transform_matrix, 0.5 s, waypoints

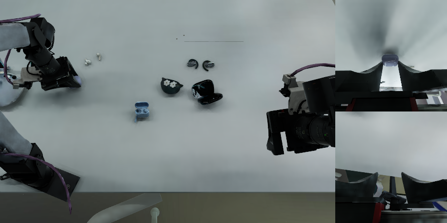R 287 -206 139, 35 21 -91, 49 -87 -1, 74. L 327 480 19, 4 -5 -100, 74 67 -1, 46. Camera 4 2 706, 42 16 -89, 35 -94 -1
right matrix: 0.797 0.493 0.349 0.287 0.448 -0.870 0.205 -0.206 0.405 -0.007 -0.914 0.139; gripper: 0.074
left matrix: -0.671 0.741 0.035 0.327 0.739 0.672 -0.053 0.480 -0.063 -0.010 -0.998 0.019; gripper: 0.046

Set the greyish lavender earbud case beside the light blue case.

right matrix: 0.788 0.499 0.360 0.288 0.451 -0.867 0.213 -0.206 0.418 -0.005 -0.908 0.139; gripper: 0.087
left matrix: -0.612 0.791 -0.001 0.325 0.791 0.611 -0.019 0.471 -0.014 -0.013 -1.000 0.042; gripper: 0.029
